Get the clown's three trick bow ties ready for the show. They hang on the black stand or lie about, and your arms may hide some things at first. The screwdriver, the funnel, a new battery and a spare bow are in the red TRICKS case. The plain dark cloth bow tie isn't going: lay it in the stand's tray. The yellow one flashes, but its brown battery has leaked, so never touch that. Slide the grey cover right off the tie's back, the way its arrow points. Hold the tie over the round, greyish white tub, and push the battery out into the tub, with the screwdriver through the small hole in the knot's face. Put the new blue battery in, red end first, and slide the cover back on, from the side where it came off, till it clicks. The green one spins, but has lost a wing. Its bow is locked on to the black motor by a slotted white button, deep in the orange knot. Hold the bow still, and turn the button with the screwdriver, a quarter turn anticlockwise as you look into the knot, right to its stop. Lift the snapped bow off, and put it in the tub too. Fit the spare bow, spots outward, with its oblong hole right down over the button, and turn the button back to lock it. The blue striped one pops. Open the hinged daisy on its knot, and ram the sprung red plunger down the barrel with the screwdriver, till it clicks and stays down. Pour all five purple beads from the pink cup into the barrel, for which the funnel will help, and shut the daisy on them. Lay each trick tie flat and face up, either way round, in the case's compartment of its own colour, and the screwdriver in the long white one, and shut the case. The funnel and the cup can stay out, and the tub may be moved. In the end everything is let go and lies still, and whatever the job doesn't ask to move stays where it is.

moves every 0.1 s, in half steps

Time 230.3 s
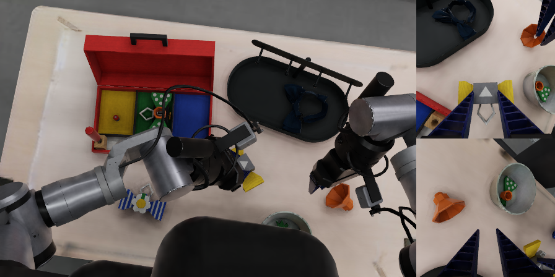C579 R555784277475586455415459467030e587697246 L517784292558581513551477417040e421710255

R467488508484530517500e493492519 L483484506487472498490
R470490509486530516500 L483484506486472497490
R468490505486530516500 L483484506485472498490
R466490506484532517500 L483484506485472498490
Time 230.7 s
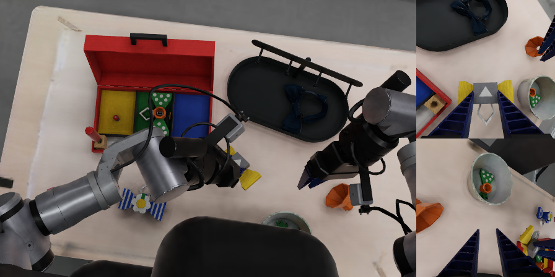C579 R549782278458578454416448488030e585696249 L514781292556581515564469430040e420711252

R467488508485532518500 L484482508486472497490
R467488508485530518500 L484484505486474497490
R466488506484530517500 L484484505486474497490e502510473
R465488508484530517500 L484482505485472498490e504512472
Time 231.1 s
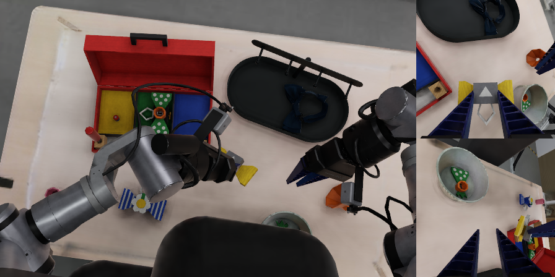C579 R541779280437566458424436515030e581698250 L510778293554582517577460451040e419713247

R466488506485530518500 L484482505485470498490
R467490504484530519500 L485482507487472498490
R467490504484530519500 L484484505487472498490
R466490506484530517500 L484484505486472497490
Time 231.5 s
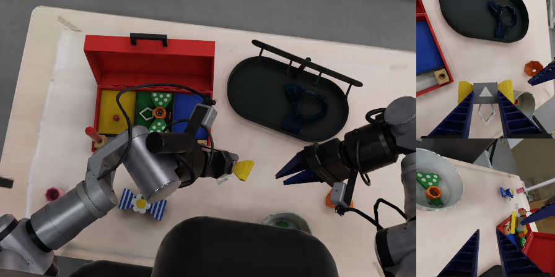C579 R534776282421552467439430537030e579700250 L507775293551584519585454472040e420714243

R468490505484530517500 L482484504486472497490
R468490505485530518500 L482484504485472498490
R466490506485530518500 L484482505485472498490
R466490506485530518500 L485482507486472497490
